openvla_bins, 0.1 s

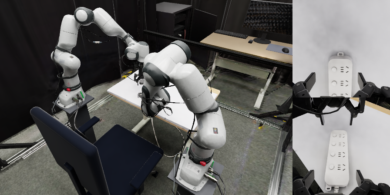R 6 -9 1362, -11 17 98, 99 -10 12, 89. L -23 -106 1491, 0 80 61, 99 -10 13, 90. Camera 910, 0 -79 -61

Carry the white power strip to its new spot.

128 130 128 128 128 128 255 128 130 127 128 128 128 255
